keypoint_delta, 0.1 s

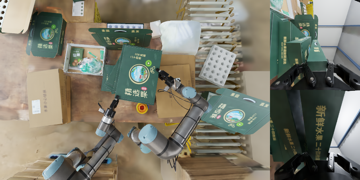R 169 823 231, -78 1 62, 0 -100 1, 65. L -132 825 22, 43 1 90, 0 -100 2, 65. Camera 1225, 0 100 9, 100 0 0

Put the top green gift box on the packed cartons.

R435464479497459498497537496 L441465471491538503492460505
